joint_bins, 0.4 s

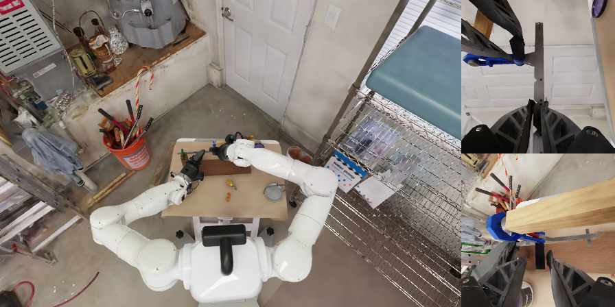R joints 6 -55 -9 -96 156 13 -43, 527 40 216, 45 47 -76, 6 -86 -50, 21. L joints 26 -33 11 -101 13 17 30, 547 109 187, 87 -50 0, 0 0 -100, 11. Camera -99 3 1283, 50 -3 -86, -3 -100 2

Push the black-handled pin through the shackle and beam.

128 128 128 128 128 128 128 64 128 128 128 128 128 128 128 0
